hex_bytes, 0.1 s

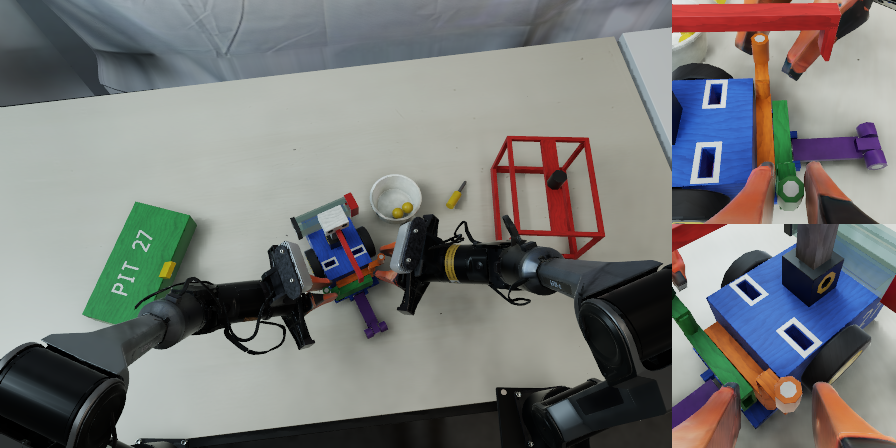R 50 795 264, -74 64 23, 30 1 95, 29. L -45 788 215, 76 59 26, 34 -2 -94, 12. Camera 867, -3 92 39, 100 4 0

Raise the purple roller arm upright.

8008008008068057FFB158037FC800800800800EED
